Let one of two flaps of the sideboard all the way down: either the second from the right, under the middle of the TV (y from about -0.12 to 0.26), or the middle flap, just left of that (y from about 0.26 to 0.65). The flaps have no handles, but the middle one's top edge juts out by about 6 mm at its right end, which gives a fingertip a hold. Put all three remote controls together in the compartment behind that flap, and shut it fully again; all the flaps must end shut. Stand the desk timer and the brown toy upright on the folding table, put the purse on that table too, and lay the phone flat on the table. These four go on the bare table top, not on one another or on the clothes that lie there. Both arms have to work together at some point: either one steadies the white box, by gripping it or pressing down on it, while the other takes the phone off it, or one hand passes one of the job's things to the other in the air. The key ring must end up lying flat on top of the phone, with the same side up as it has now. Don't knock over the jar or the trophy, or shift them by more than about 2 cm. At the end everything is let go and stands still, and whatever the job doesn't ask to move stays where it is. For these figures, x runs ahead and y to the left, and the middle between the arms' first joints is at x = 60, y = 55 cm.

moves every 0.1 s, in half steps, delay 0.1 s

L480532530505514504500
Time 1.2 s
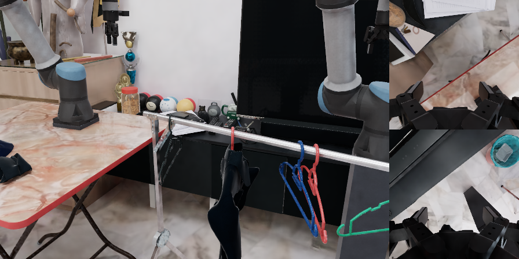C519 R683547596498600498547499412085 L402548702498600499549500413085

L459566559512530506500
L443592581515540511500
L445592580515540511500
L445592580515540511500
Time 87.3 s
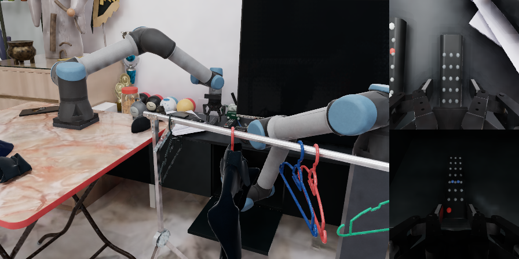C519 R567742676530566568592500460038 L533661747496599487404500528054

R495484486500500500524 L500498500500502500460
R487468472500500500519 L500498500500500500463
R491444447496498501507 L502470496500500500466
R497430435494494502500 L505446494500500500466
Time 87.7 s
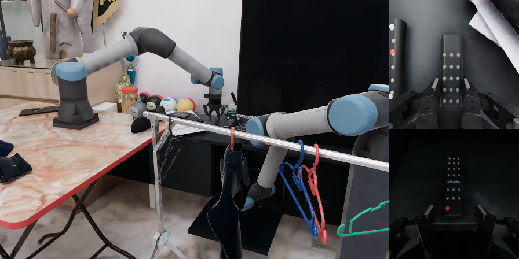C519 R567739672530567568592499460062 L533661747496599487404500529034

R510416419491488504500 L500410470500500500466
R511410413492484506500 L493394450
R508400412491478504500 L493400416500490500490
R501394420492472503500 L497418398500482500490
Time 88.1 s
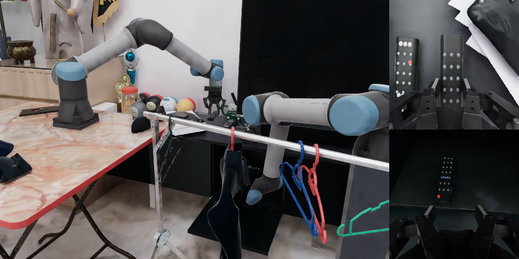C519 R569726657524571566594499467062 L532647740496599486404500528034

R491388427496466501500 L505452378500472500490
R487386431497464502500 L506468372500468497490
R482382434498462501500 L512484367500466497490
R480380435498460501500 L512486367499466498490
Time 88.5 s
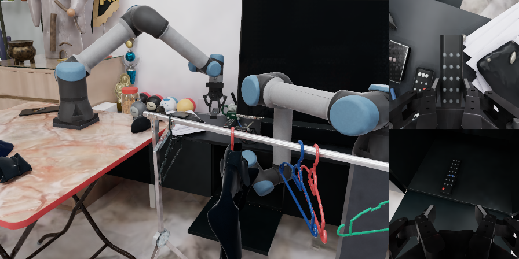C519 R569707643510574566599499487062 L532639719498599486401499511034

R480378438498460501500 L518490368500466500490
R479378441498460501500 L519492370500464500490
R479374448500462503500 L523494369502464499490
R479372454501464502500 L524496371500464497490
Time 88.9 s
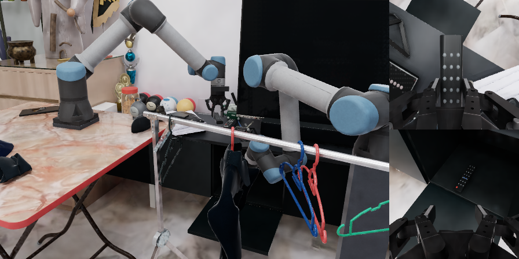C519 R565686631493575565599499512062 L535639695500599486401499489034

R478368464503470500500 L525498368500466497490
R479368471503472500500 L524498371499466498490
R479366488504478502500 L529498370500470500490
R478364497505480504500 L533498372500472500490
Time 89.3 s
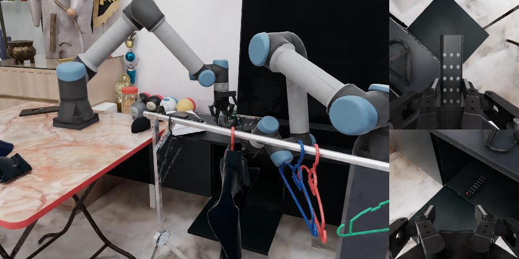C519 R562664624480575563595500531062 L539640671504599487405499468034

R477366509507484502500 L541500373499484498490
R477370512507486502500 L549500377499492498490
R477418527504492502500 L533500424
R477462537 L516498468
